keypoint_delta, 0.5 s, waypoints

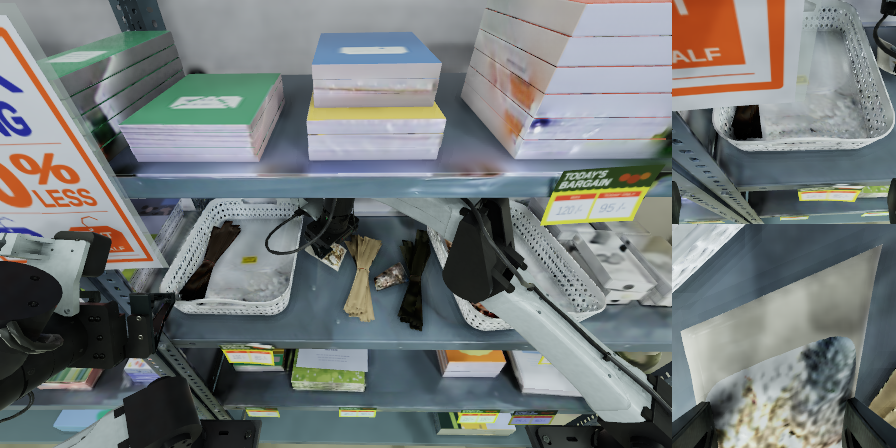R -26 495 475, -17 97 15, 65 0 76, 59. L -266 314 214, 4 55 83, 100 -1 -4, 97. Camera 550, -1 67 75, 100 2 0

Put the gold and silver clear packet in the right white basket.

R501505499508501502499501491 L500500500504500499495500500
